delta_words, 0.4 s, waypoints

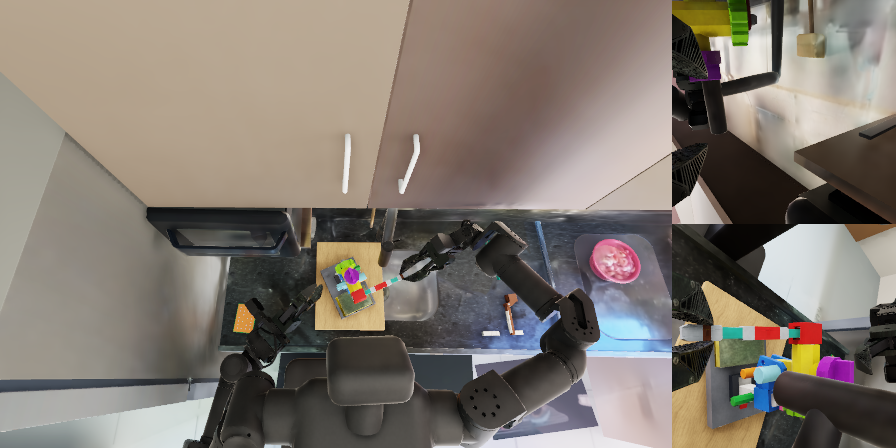R 229 1124 293, -68 65 -32, -40 4 92, 16. L -37 1048 241, 68 -30 66, -24 -95 -18, 60. Camera 1347, 1 92 39, 100 -1 0

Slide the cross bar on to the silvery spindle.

R left 8 near 4 tipaway 0 close 16 L right 1 near 1 tipaway 0 open 1
